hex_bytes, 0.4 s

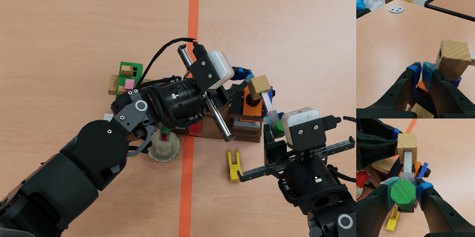R 143 714 211, -26 47 84, 96 0 29, 15. L 108 739 291, 87 26 42, 44 -1 -90, 0. Camera 914, 0 96 29, 100 0 0

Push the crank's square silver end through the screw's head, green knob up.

8287FB8607F1803812FFF800800800800800800FFF
